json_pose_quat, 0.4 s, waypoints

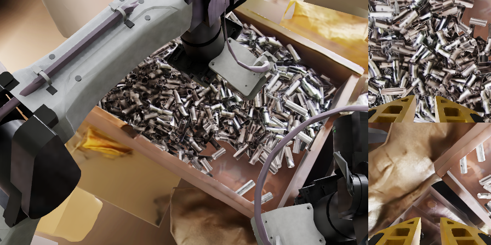R 232 -185 117, 2 3 -100, 85 52 4, 17. L 430 16 137, 13 -16 -98, -92 35 -18, 17. Camera 108 -28 702, 36 10 -93, 27 -96 0
{"right": {"position": [0.232, -0.185, 0.117], "rotation": [0.002, 0.491, 0.871, 0.020], "gripper": 0.017}, "left": {"position": [0.430, 0.016, 0.137], "rotation": [0.010, -0.561, 0.821, -0.103], "gripper": 0.017}}

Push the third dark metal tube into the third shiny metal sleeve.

{"right": {"position": [0.228, -0.192, 0.121], "rotation": [0.013, 0.517, 0.856, 0.021]}, "left": {"position": [0.414, -0.092, 0.092], "rotation": [0.003, -0.569, 0.818, -0.092]}}
